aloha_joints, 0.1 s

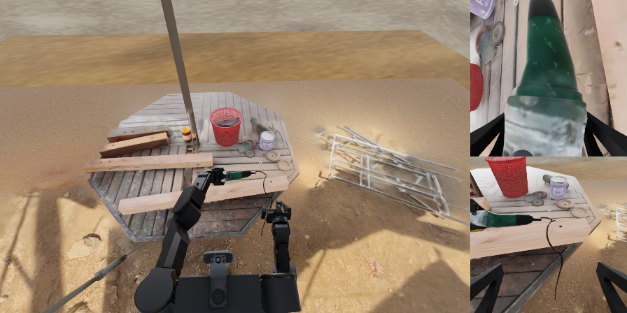R joints -7 14 -7 -134 -14 -5 74, 402 -265 264, 93 0 -37, -1 -100 -1, 99. L joints 72 5 -57 11 -20 -41 10, 708 7 97, 51 -48 -71, -82 -2 -57, 70. Camera -78 -49 1243, 64 -2 -77, -3 -100 0
[1.251, 0.091, -0.989, 0.183, -0.358, -0.710, 0.169, 0.70, -0.131, 0.238, -0.122, -2.336, -0.246, -0.093, 1.285, 0.99]

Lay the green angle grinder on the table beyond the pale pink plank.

[1.273, 0.114, -1.022, 0.159, -0.390, -0.687, 0.160, 0.29, -0.131, 0.238, -0.122, -2.336, -0.246, -0.093, 1.285, 0.99]
